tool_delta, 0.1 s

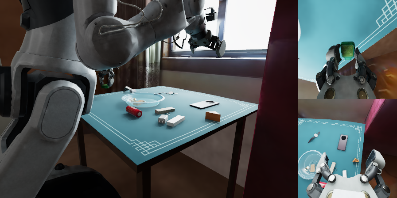R 247 -7 725, 55 58 60, 73 2 -69, 121. L -268 182 1040, -3 98 -21, -99 0 15, 42. Camera 259, 0 25 97, 100 0 0

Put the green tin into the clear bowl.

L509475497501500494458
